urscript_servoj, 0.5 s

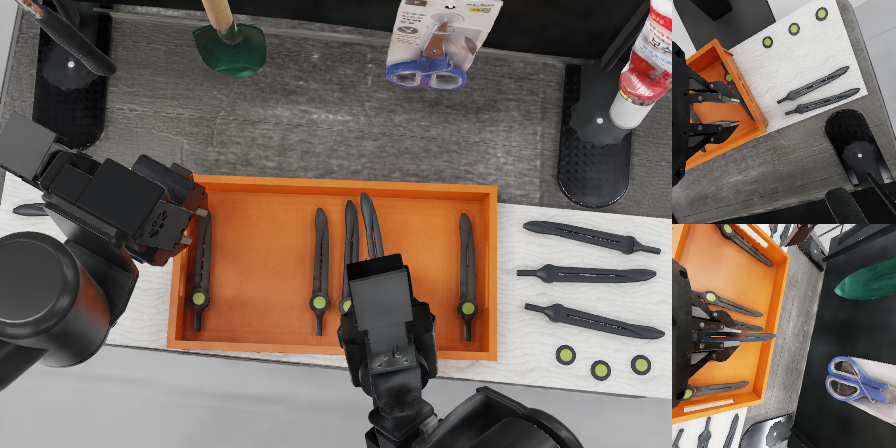R joints -5 -17 40 -103 -37 41 -38, 433 -51 77, 72 12 -69, 22 -97 7, 13. L joints -36 33 -59 -89 139 -23 74, 469 142 96, 14 -9 -99, 90 -40 16, 25. Camera 298 -21 950, 21 2 -98, 9 -100 0
servoj([-0.0808, -0.2989, 0.6903, -1.7905, -0.6420, 0.7158, -0.6618]) # right
rq_move(225) # right
servoj([-0.6249, 0.5700, -1.0362, -1.5607, 2.4203, -0.3958, 1.2887]) # left
rq_move(194) # left

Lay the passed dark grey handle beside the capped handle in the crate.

servoj([-0.0822, -0.2633, 0.6788, -1.7439, -0.7195, 0.6558, -0.7522]) # right
rq_move(254) # right
servoj([-0.6362, 0.6056, -1.0419, -1.5478, 2.4572, -0.4324, 1.2826]) # left
rq_move(195) # left
